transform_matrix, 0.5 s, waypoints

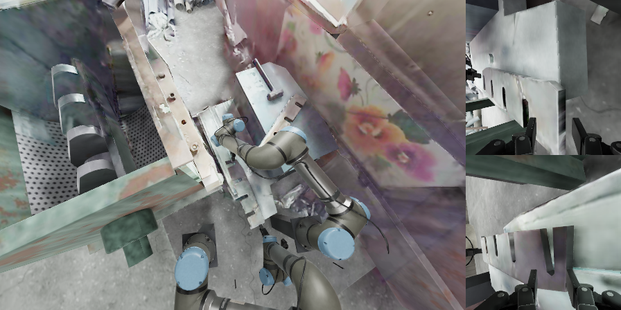R 505 35 -257, -77 -5 -64, 63 5 -77, 37. L 9 -93 -265, 75 20 -63, -61 -16 -78, 45. Camera 219 144 895, 26 -9 -96, -12 -99 6
right matrix: -0.070 0.634 -0.771 0.505 0.997 0.053 -0.047 0.035 0.011 -0.772 -0.636 -0.257; gripper: 0.037
left matrix: 0.253 -0.607 0.754 0.009 -0.967 -0.157 0.199 -0.093 -0.002 -0.779 -0.627 -0.265; gripper: 0.045

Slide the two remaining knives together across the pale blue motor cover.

right matrix: -0.151 0.649 -0.745 0.524 0.981 0.190 -0.034 0.022 0.119 -0.737 -0.666 -0.157; gripper: 0.000
left matrix: 0.234 -0.634 0.737 0.032 -0.968 -0.083 0.237 -0.066 -0.089 -0.769 -0.633 -0.175; gripper: 0.000
